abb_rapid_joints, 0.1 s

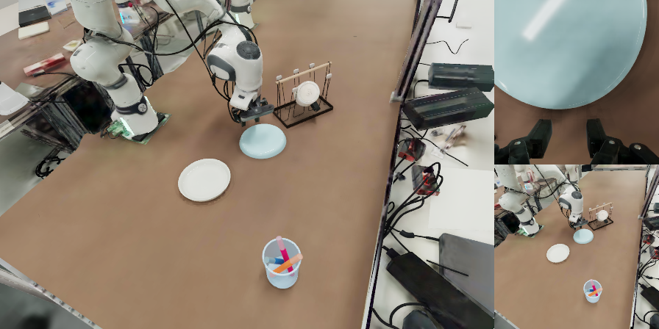R joints 7 19 7 -132 20 141 43, 454 162 27, -20 22 -96, -71 -71 -1, 40. Camera 889 -582 738, -36 56 -75, 89 43 -11
MoveAbsJ [6.8,19.5,6.8,-132.4,19.6,141.3,43.0], vmax, fine, tool0;
g_MoveTo 39.9;

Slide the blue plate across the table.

MoveAbsJ [6.8,21.8,6.7,-129.9,19.3,140.6,43.2], vmax, fine, tool0;
g_MoveTo 40.1;
